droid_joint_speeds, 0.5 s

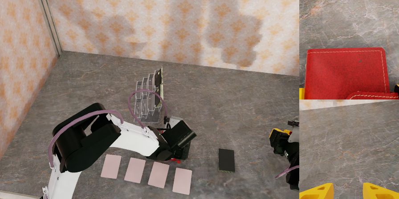R joints -14 91 24 44 -20 0, 391 -342 98, 92 13 -36, 9 -99 -13, 27. L joints -46 113 62 -8 -27 -37, 340 17 19, 64 -5 -77, -9 -100 -1, 81. Camera -193 -1 868, 64 11 -76, 17 -99 0

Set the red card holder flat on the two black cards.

[0.00, 0.00, 0.00, 0.00, 0.00, 0.00, 0.70, -0.30, 0.42, 0.92, -0.63, -0.14, -0.29, 0.16]
